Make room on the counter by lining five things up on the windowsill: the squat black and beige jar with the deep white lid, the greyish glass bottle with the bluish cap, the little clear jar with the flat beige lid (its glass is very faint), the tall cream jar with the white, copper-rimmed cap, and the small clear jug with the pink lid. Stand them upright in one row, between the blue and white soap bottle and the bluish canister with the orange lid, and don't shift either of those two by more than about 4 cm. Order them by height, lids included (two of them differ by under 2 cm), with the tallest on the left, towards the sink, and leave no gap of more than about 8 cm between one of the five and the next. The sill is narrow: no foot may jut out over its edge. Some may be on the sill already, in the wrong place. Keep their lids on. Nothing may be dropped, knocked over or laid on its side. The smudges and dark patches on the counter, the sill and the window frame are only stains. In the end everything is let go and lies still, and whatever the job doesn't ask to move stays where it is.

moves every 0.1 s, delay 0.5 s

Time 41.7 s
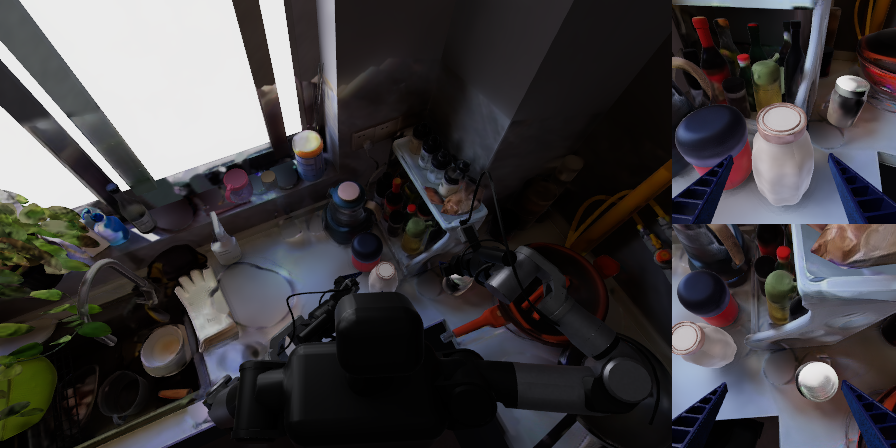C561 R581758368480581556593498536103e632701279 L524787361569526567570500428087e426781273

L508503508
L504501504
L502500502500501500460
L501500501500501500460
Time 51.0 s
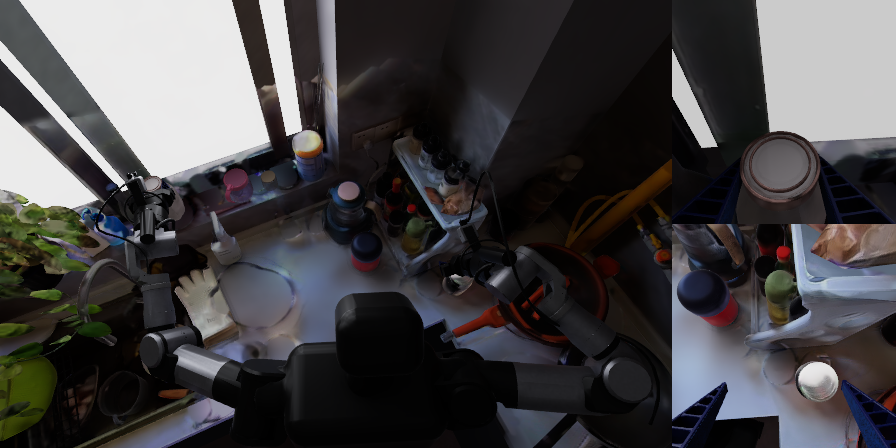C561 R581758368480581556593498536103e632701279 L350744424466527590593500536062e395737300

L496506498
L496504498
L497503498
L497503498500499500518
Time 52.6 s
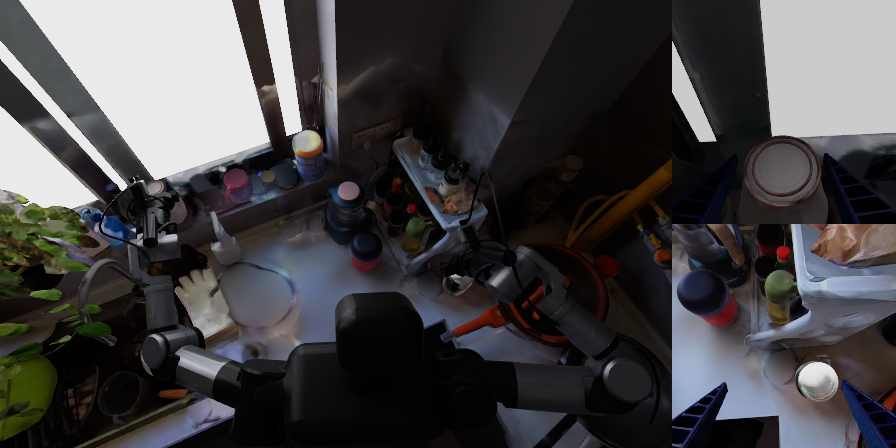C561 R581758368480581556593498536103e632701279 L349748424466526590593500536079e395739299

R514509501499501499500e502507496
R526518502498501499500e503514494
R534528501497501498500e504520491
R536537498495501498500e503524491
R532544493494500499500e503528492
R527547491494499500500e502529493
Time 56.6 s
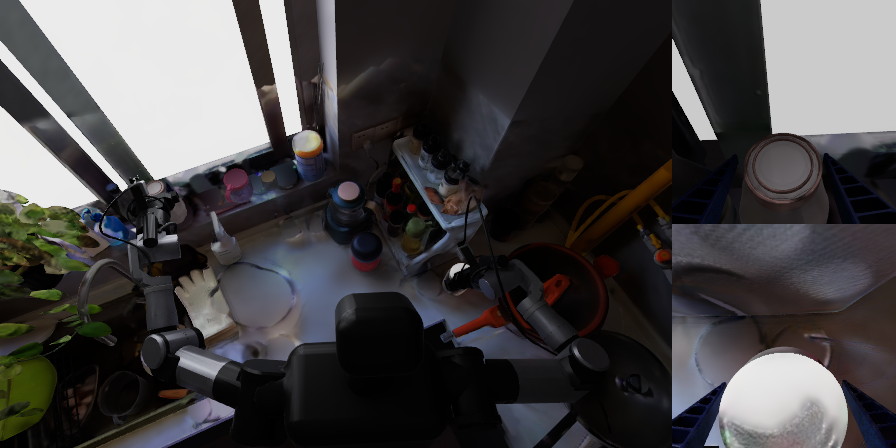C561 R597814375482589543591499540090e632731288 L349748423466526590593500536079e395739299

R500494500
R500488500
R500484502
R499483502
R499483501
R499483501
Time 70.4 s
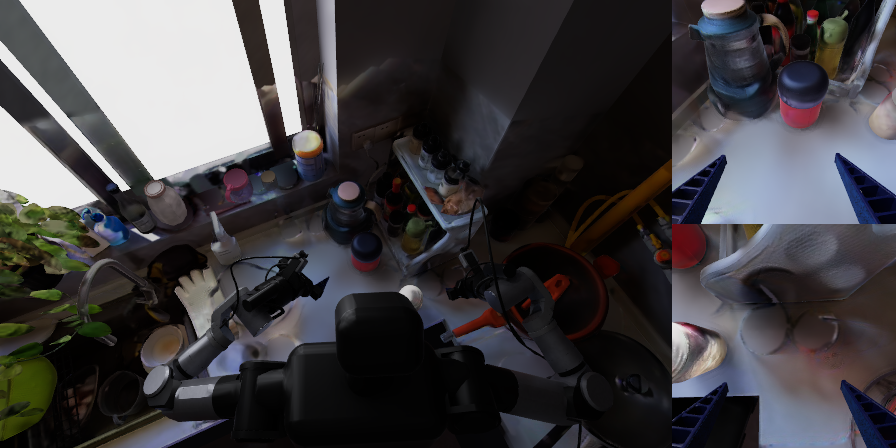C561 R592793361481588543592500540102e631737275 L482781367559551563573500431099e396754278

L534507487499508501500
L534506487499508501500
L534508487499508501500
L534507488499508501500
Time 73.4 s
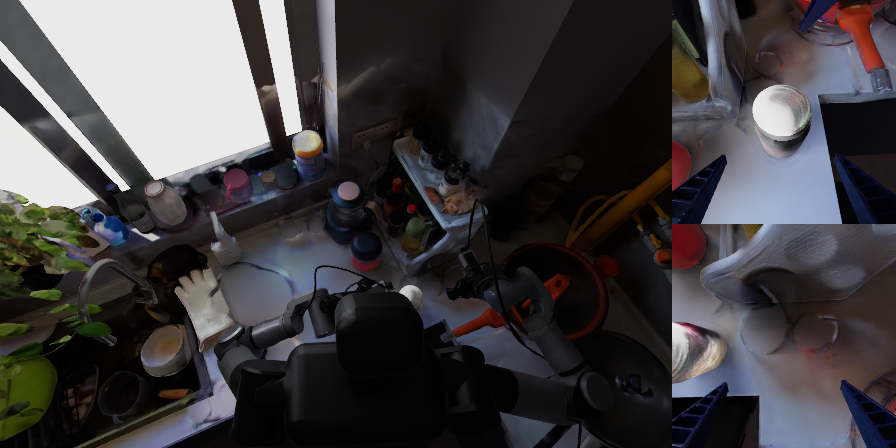C561 R592793361481588543592500540102e631737275 L538795346575559530537500407099e430774304

L523519509
L518515507
L514512505
L508507504e504495509
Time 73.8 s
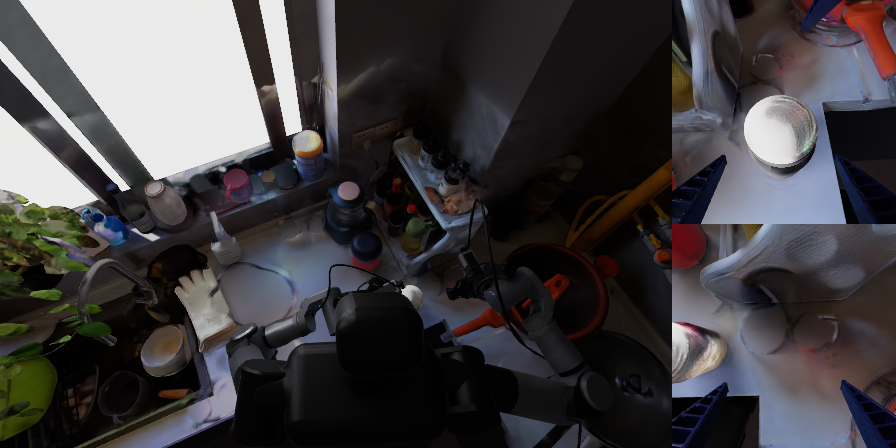C561 R592793361481588543592500540102e631737275 L549803350575559530537500407099e438776305

L504503502e499493510
L501501501500501500461
L500501500500501500461
L499501501500500500474
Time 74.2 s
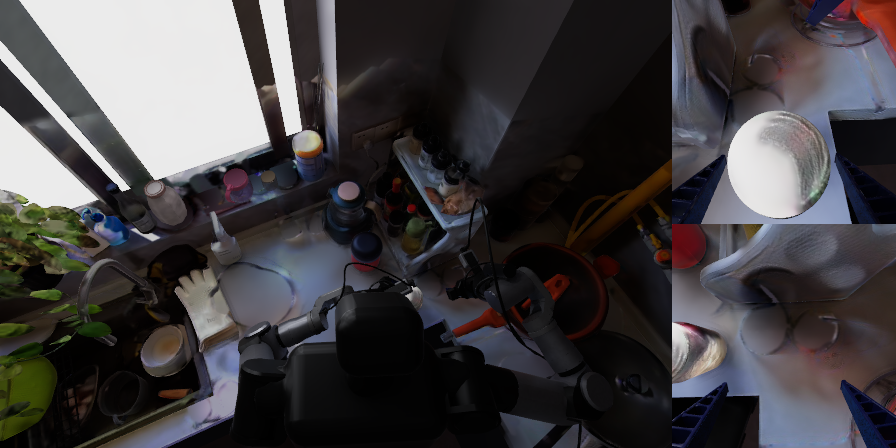C561 R592793361481588543592500540102e631737275 L557810353575559530537500407099e445776307

L499501501500500500477
L499501501500500501477
L499501501500500501477
L500490500
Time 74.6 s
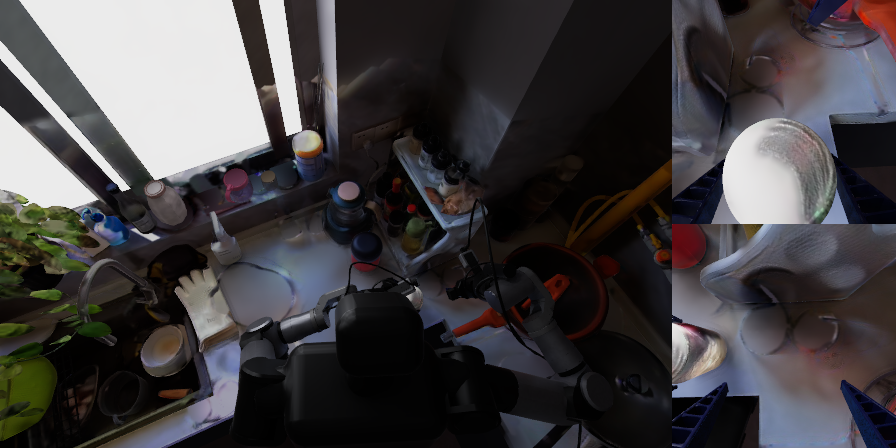C561 R592793361481588543592500540102e631737275 L558810353576559529536500407084e445775309

L500480500
L502462501
L503448502
L504463501502501497490
L504483500502501498490
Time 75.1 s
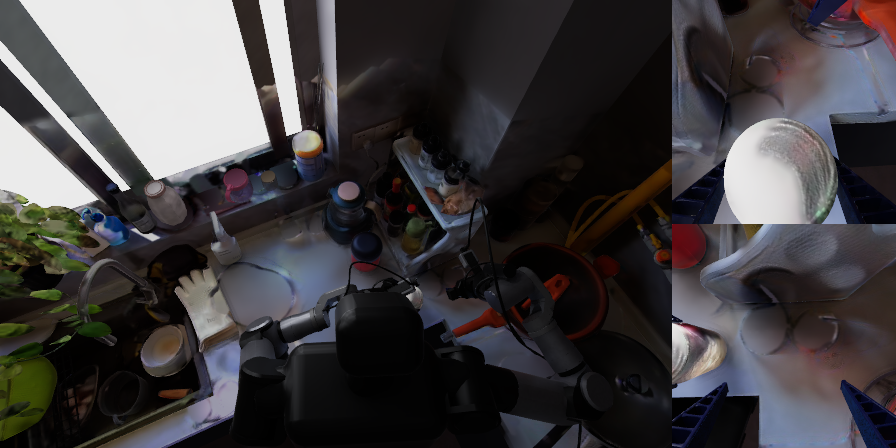C561 R592793361481588543592500540102e631737275 L557810353575560529536500407084e445774310

L502496499e499497504
L503495499
L503495500
L502495500
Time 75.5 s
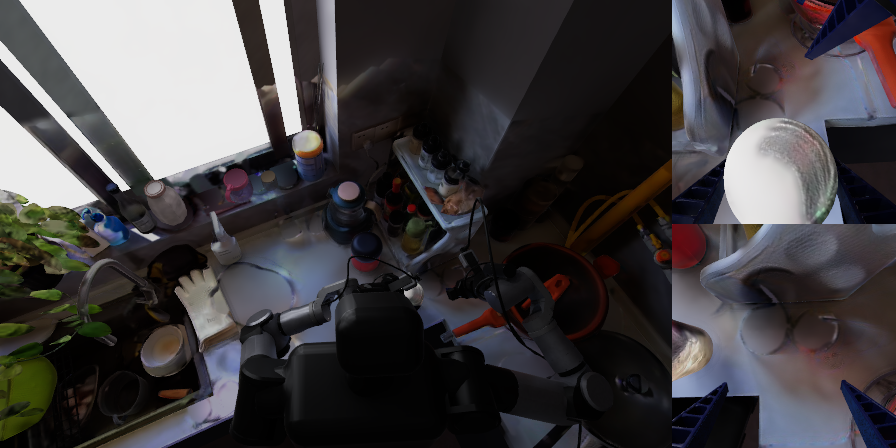C561 R592793361481588543592500540102e631737275 L557796353575560529536500407084e446772314

L502496500
L501497501
L501498501
hold
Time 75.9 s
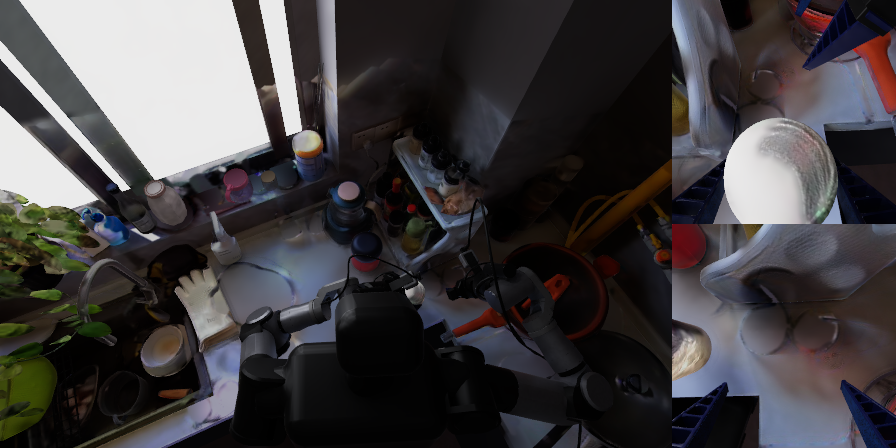C561 R592793361481588543592500540102e631737275 L557797353574560529536500407084e446771315

hold
hold
hold
L491496504500498500490
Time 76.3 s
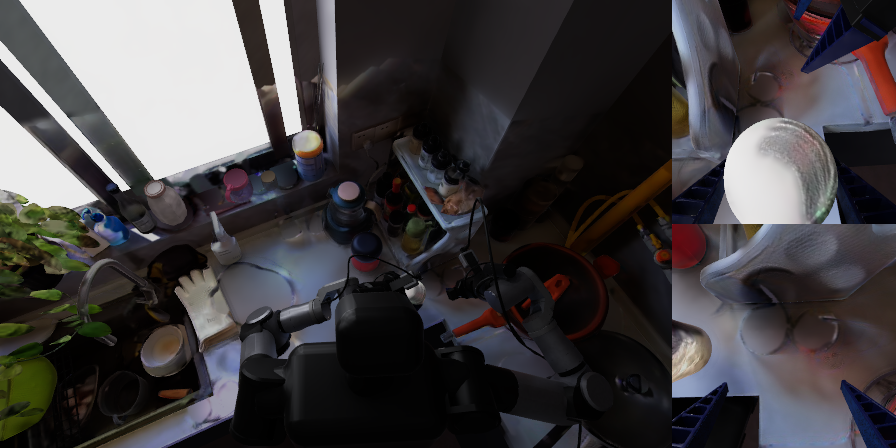C561 R592793361481588543592500540102e631737275 L557796353575559529536500407084e445771315

L481493508500496500490
L473490512500494500490
L470489512499493500490
L469488513500493500490
L469488514500493500490
L469489513500493500490
L468488514500493500490
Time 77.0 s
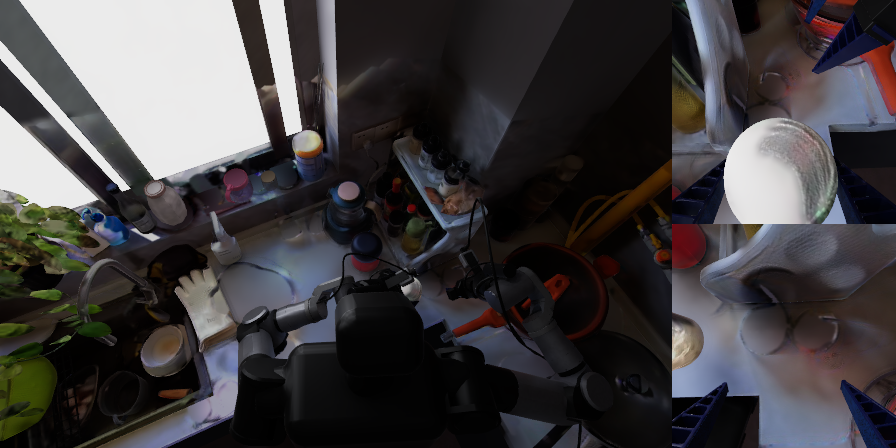C561 R592793361481588543592500540102e631737275 L550792357573559534542500409084e441770315

L468489513500493500490
L469488514500493500490
L469489513500493500490
L468488514500492500490
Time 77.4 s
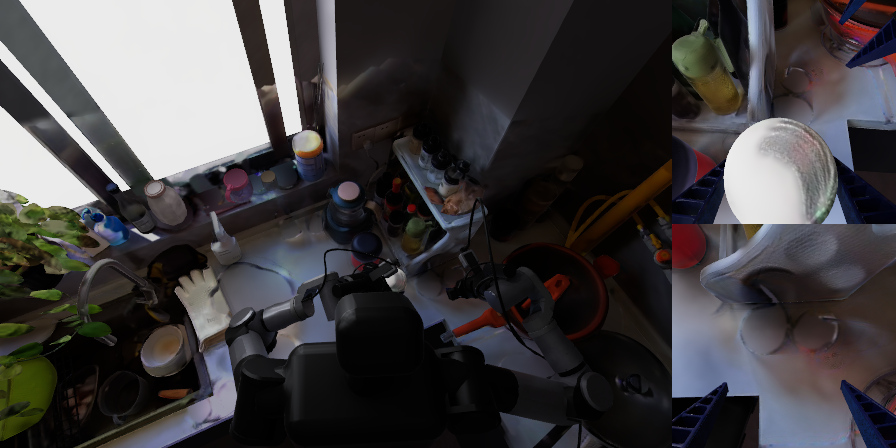C561 R592793361481588543592500540102e631737275 L537787363570559541551500414084e433768314

L468489513500492500490
L468488513500492500490
L467488513500492501490
L468488513500492501490
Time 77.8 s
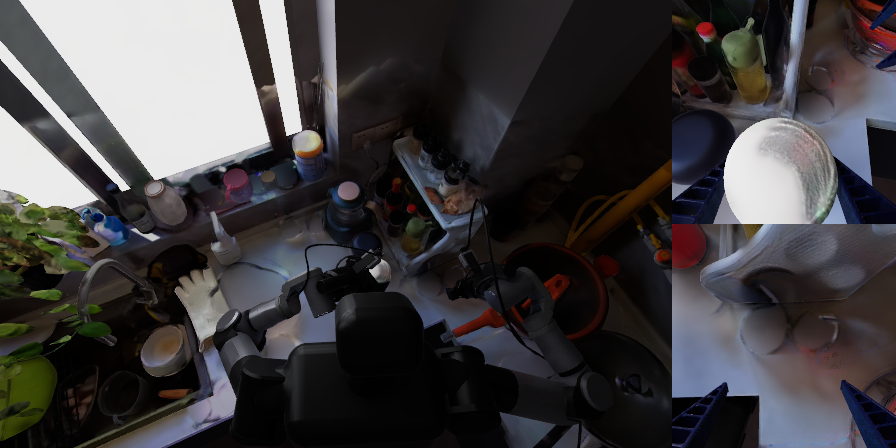C561 R592793361481588543592500540102e631737275 L524782369565559548559500420084e426765313

L468488513500492500490
L467488513500492500490
L467488513500492501490
L467488513500492501490
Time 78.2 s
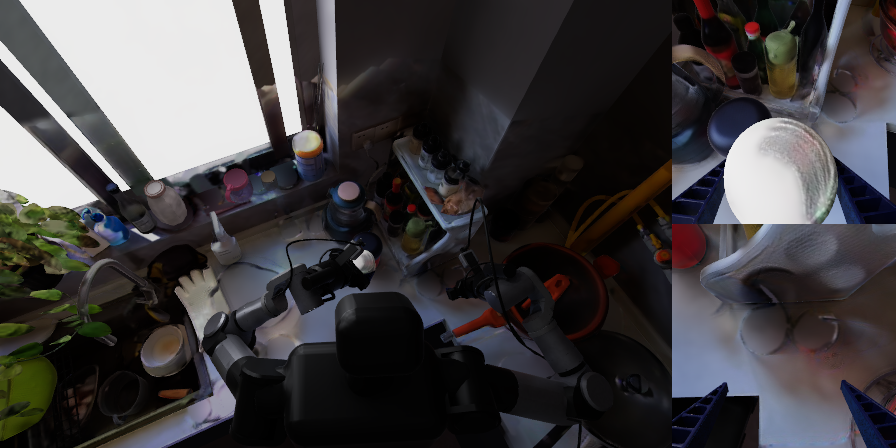C561 R592793361481588543592500540102e631737275 L511776374559559555568500427084e419762311

L467487513501491500490
L467487513500491500490
L468488512500492501490
L466487514500491501490
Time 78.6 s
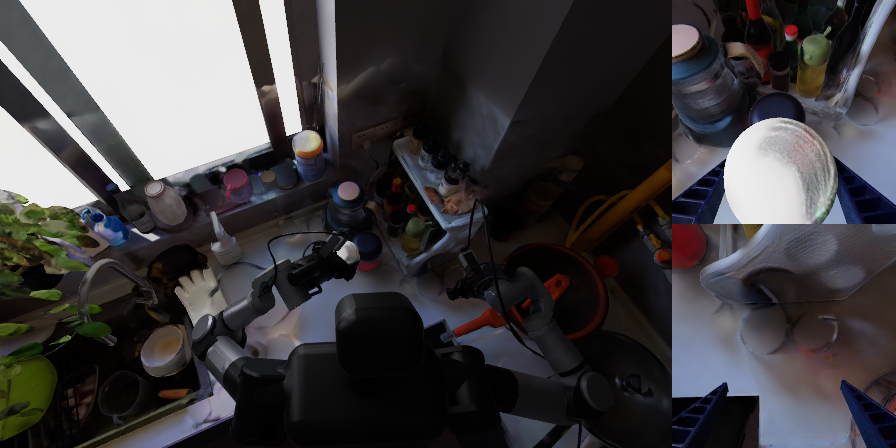C561 R592793361481588543592500540102e631737275 L500772379554559560575499434084e414759310

L467487513500491500490
L467487513500491500490
L466487513500491501490
L466488513500491501490
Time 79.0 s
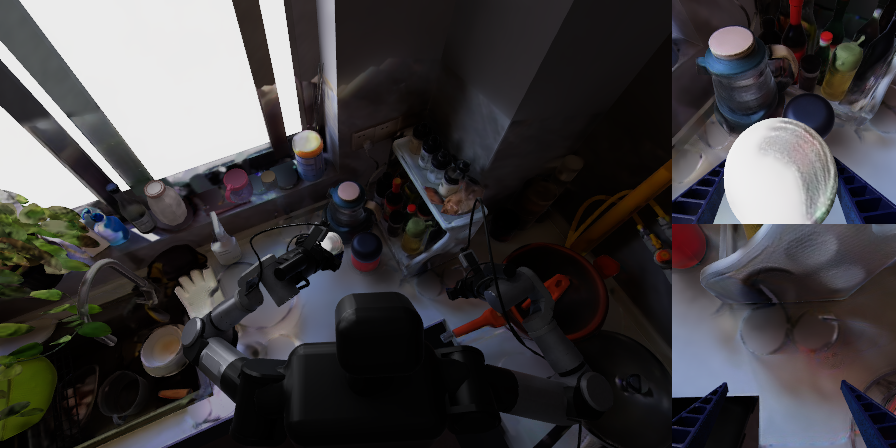C561 R592793361481588543592500540102e631737275 L486765385545559567583500444084e409755308

L467486513500491500490
L466486513500491500490
L466485513500491501490
L467486512500491501490
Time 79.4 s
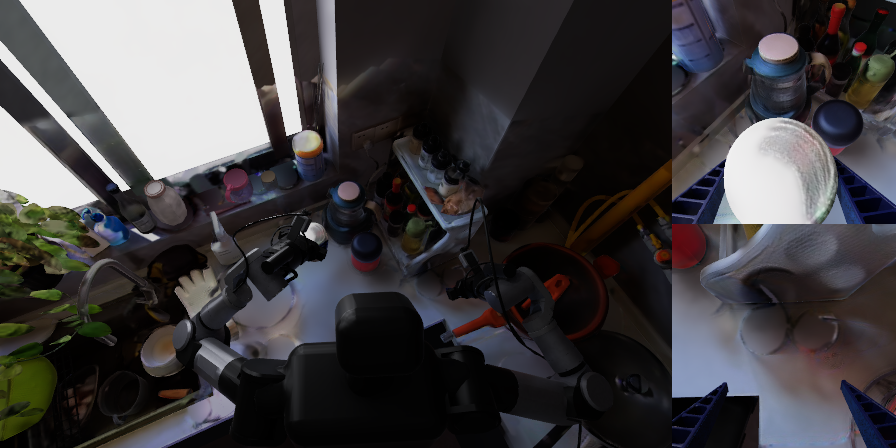C561 R592793361481588543592500540102e631737275 L475761389538559571589500454084e406751307

L467485512500491500490
L466486512500491500490
L466486513500490500490
L466486512500490500490
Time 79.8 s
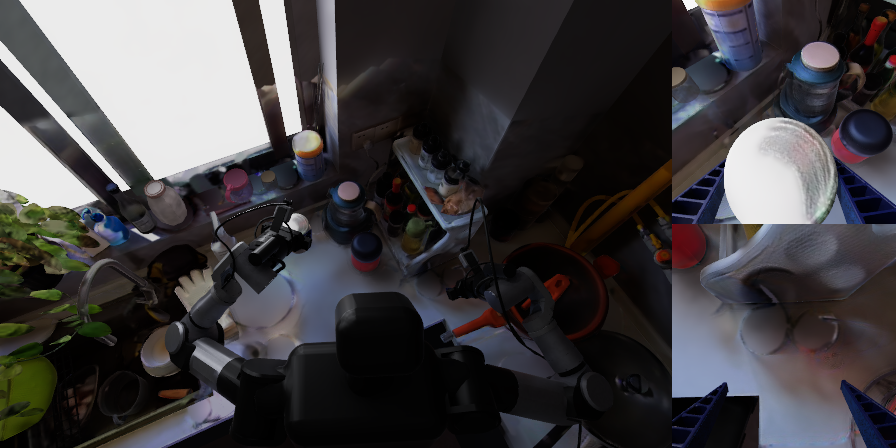C561 R592793361481588543592500540102e631737275 L462755394528559575594500465084e403747307

L466485513500491501490
L465486513500491501490
L465486513500490500490
L465487512500490500490
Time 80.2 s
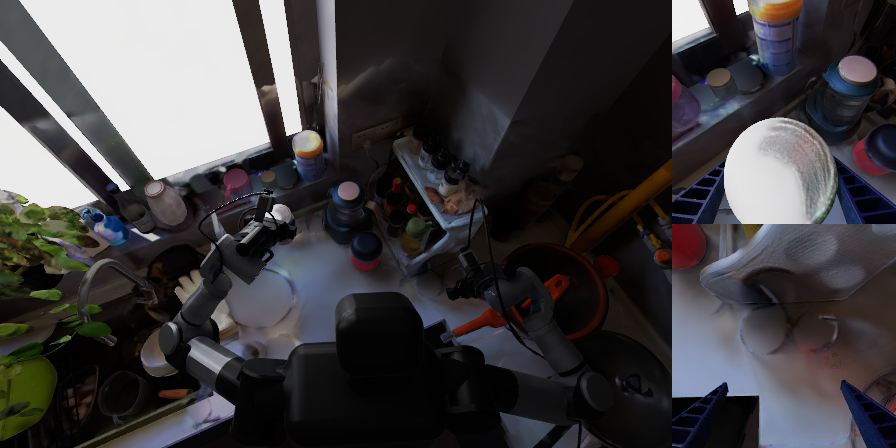C561 R592793361481588543592500540102e631737275 L447749400518559579598499478084e401742307

L466487513501491501490
L465488513500490501490
L466489513500490500490
L466491513500491500490
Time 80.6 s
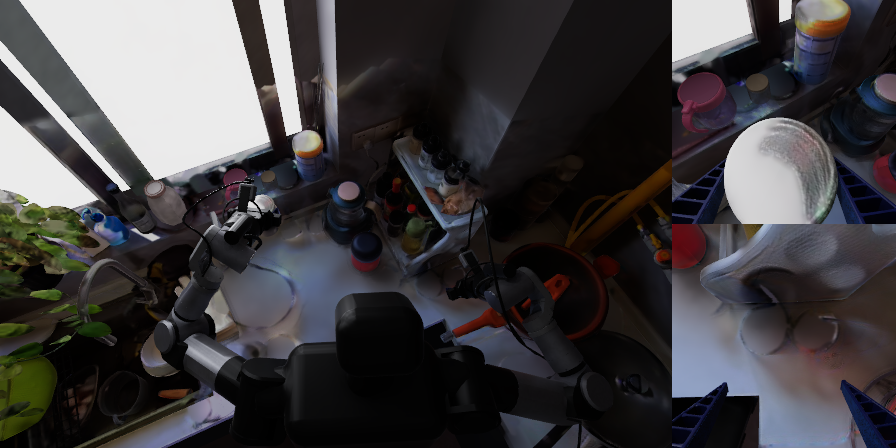C561 R592793361481588543592500540102e631737275 L434743405508559580600499491084e400738309

L465492514500491501490
L465493514499490501490
L466495515499490500490
L466496516500490500490
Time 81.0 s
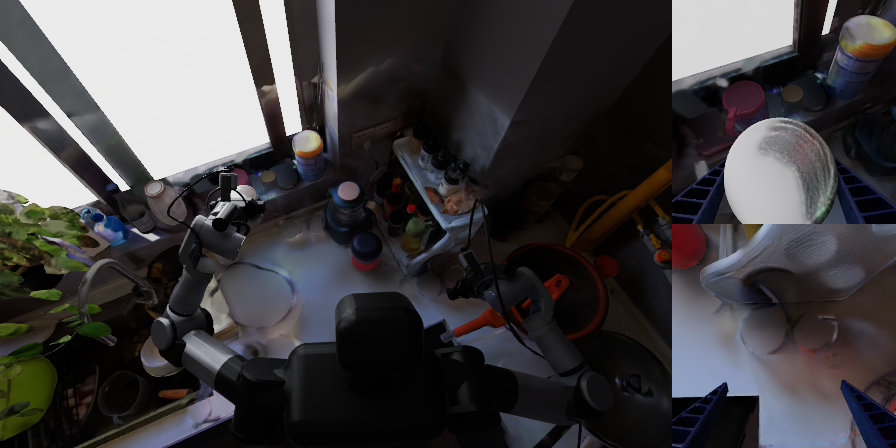C561 R592793361481588543592500540102e631737275 L422739410498559581600499503084e400735310

L466497516500490501490
L468502516499491500490
L468505517499490500490
L468507517499490500490
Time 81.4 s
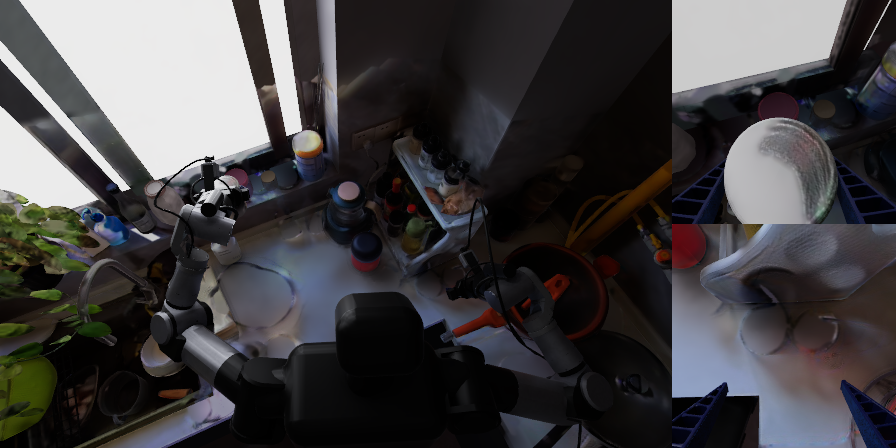C561 R592793361481588543592500540102e631737275 L409736416487559580599499516084e401731313

L471512517500490500490
L471516517500490501490
L473519516499490500490
L477523514499490500490
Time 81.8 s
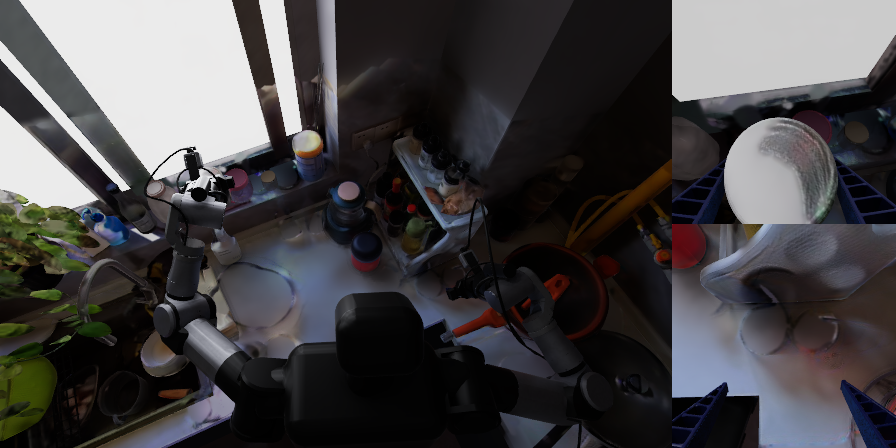C561 R592793361481588543592500540102e631737275 L394736424475559577595500531084e405728318

L481528512499490500490
L483532510499491500490
L487530507499492501490
L492528503499493501490
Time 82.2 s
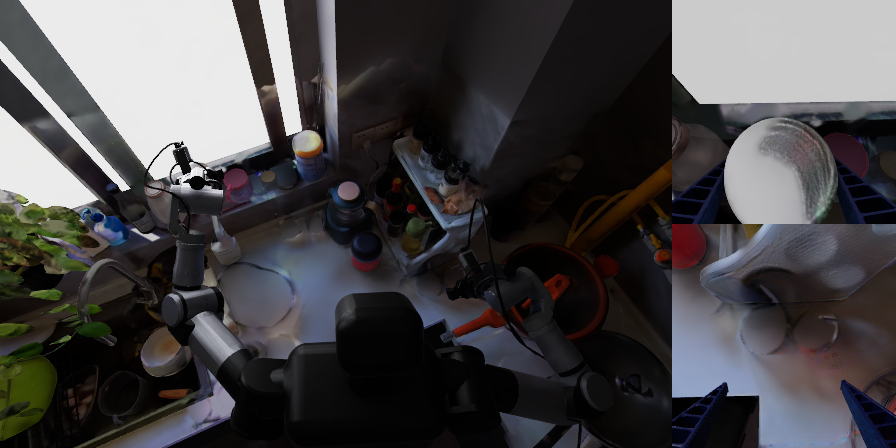C561 R592793361481588543592500540102e631737275 L383742432464558573589499545084e410727323

L496522502499495501490
L496518500499497501490
L497516498
L498515498
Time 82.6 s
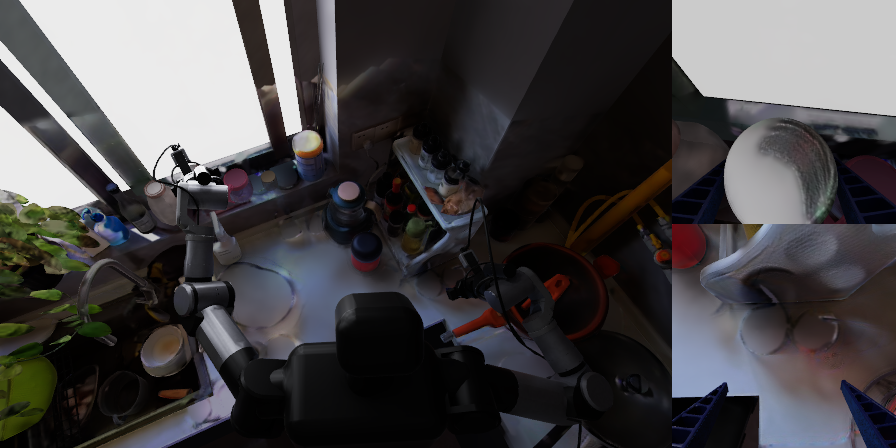C561 R592793361481588543592500540102e631737275 L377754436456559568583499555084e415728327

L497513498
L498509499
L498508499
L498509499
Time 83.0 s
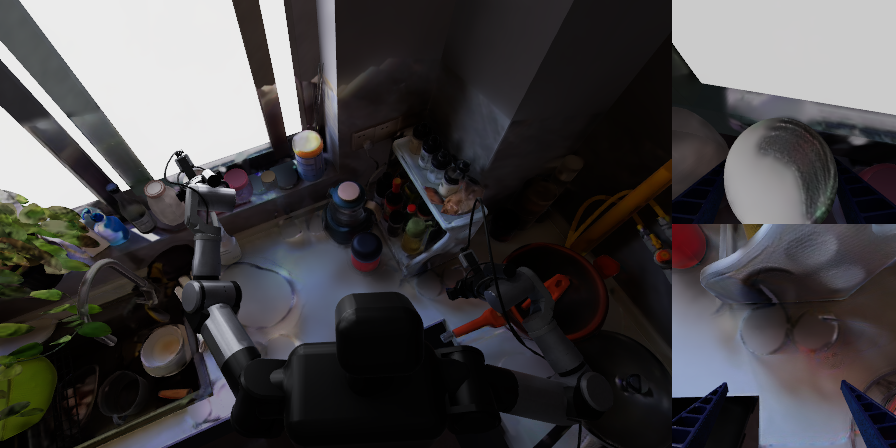C561 R592793361481588543592500540102e631737275 L377761436453559566581499558084e417730328

L497509498
L497509498
L498506498499499501518
L498503498499499501518
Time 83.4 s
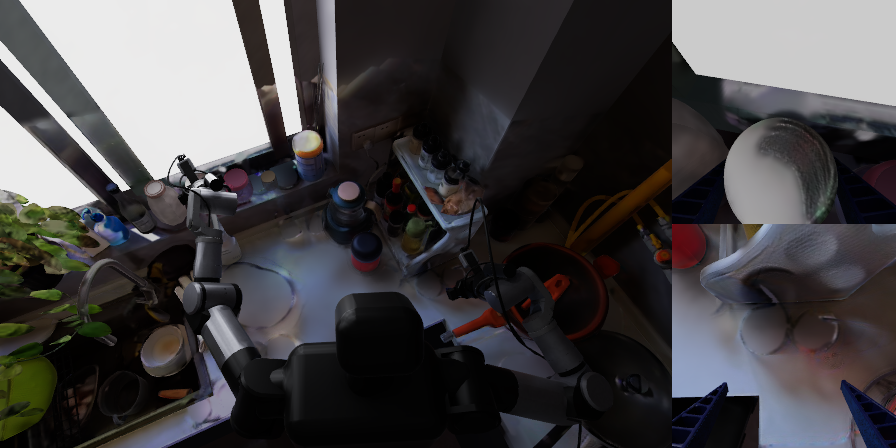C561 R592793361481588543592500540102e631737275 L377764436453559566581499558084e417732327

L498502498499499501514
L498503498
L499503498
L499502498
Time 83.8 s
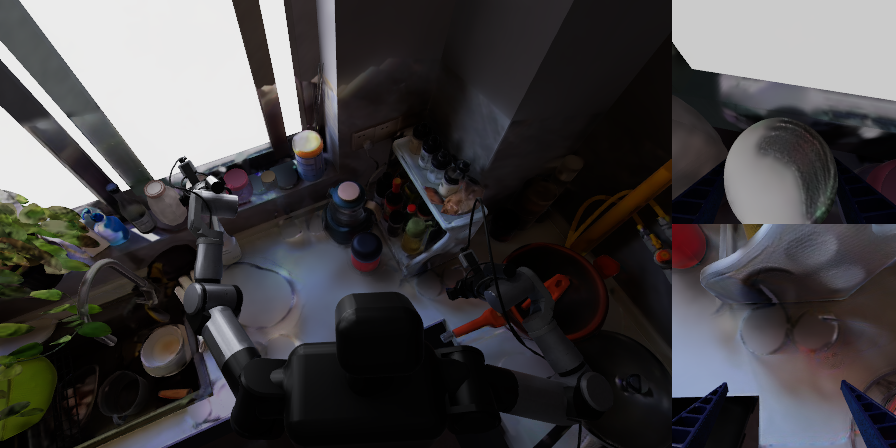C561 R592793361481588543592500540102e631737275 L377766436453559566581499559093e417733327

hold
hold
hold
hold
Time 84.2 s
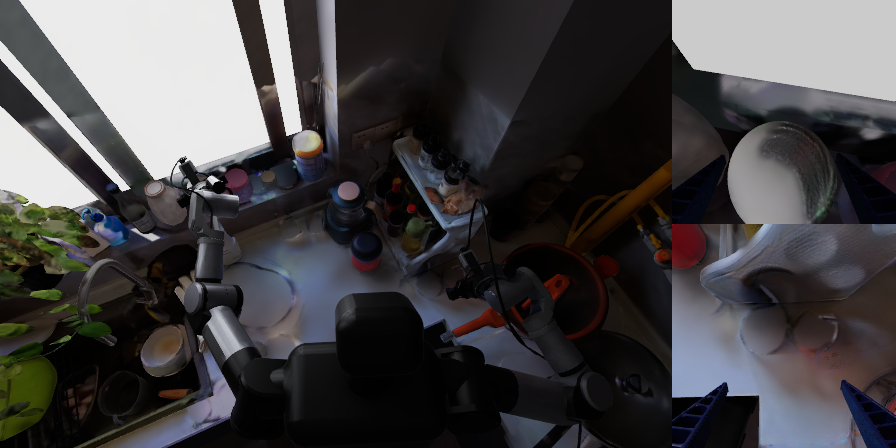C561 R592793361481588543592500540102e631737275 L377766436452559565581500559101e417733327

hold
L504494494
L509487488
L512480483
L515477481
L520470475
L523465471
L521467474
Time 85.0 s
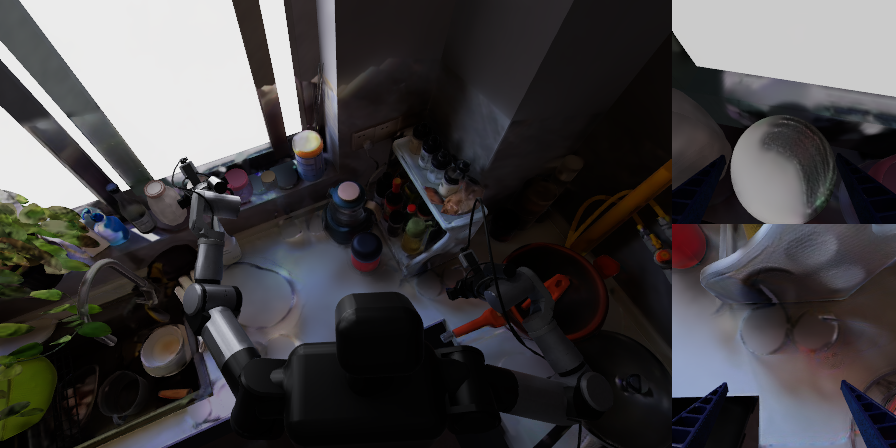C561 R592793361481588543592500540102e631737275 L379763432452559565580501560101e414734325

L518472478
L510483487
L505491494
L501497497
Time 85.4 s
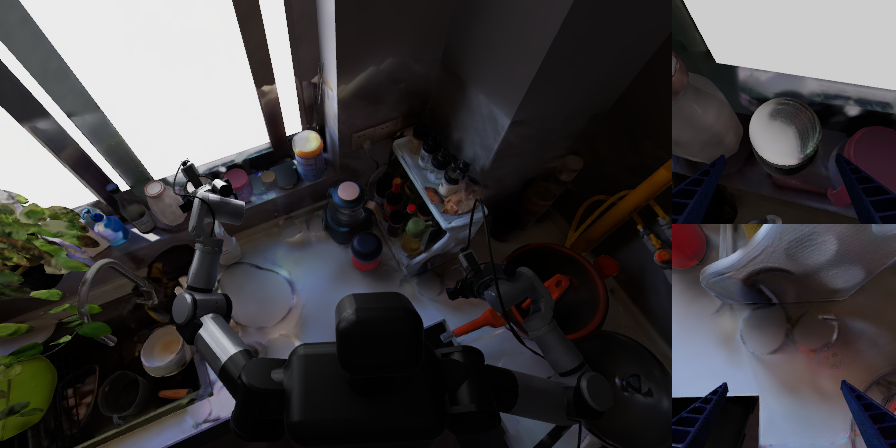C561 R592793361481588543592500540102e631737275 L386753423451559564580501560101e410734321

L500498499
hold
hold
hold
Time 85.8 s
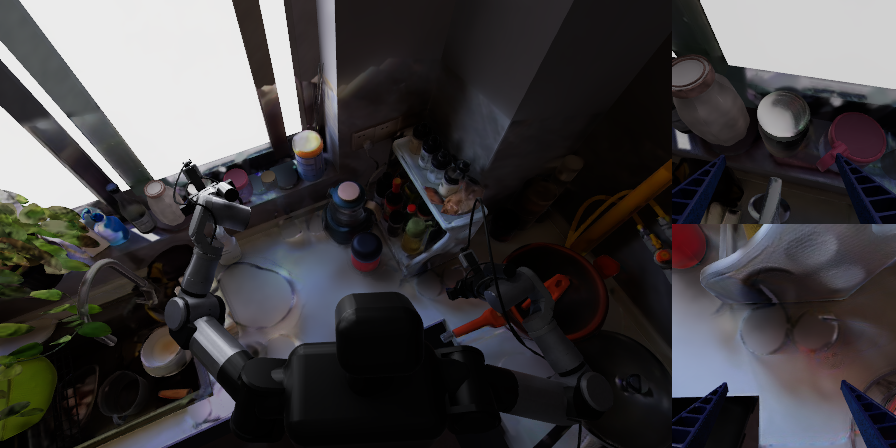C561 R592793361481588543592500540102e631737275 L391745417452559565581501559101e407733319

hold
hold
hold
hold
